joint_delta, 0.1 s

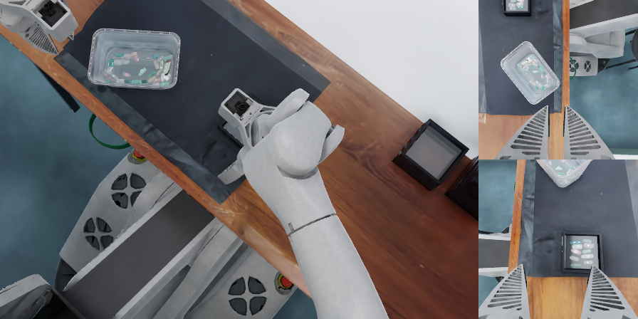R joints -12 -38 -83 -103 18 -60 61, 491 -37 56, -1 25 -97, 100 -1 -1, 118. L joints -65 66 158 -128 -31 43 -60, 408 311 177, 3 0 -100, -100 1 -3, 27. Camera 267 -212 1097, 19 17 -97, 65 -76 0

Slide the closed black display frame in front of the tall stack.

R524537472502492452499501 L500500500500500500500501
